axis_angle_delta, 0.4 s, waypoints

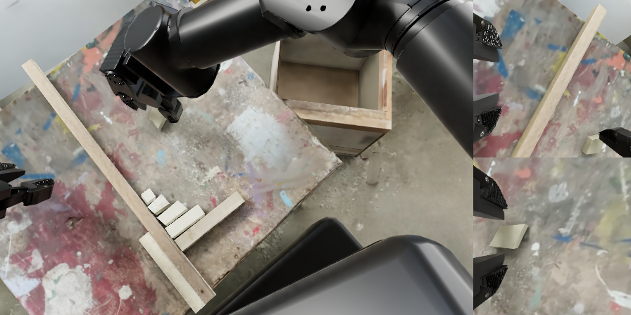R 517 -71 41, 1 1 -100, -87 -49 -2, 44. L 543 189 85, 22 -37 -90, -87 -50 -1, 41. Camera 171 3 877, 19 -16 -97, -64 -77 0

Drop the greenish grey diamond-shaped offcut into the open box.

right position: 0.0 -0.2 -2.5; rotation: -0.62 -0.06 -0.78 0.7; gripper: 4.5
left position: 0.1 0.0 0.2; rotation: -0.74 -0.54 0.40 0.1; gripper: 4.1
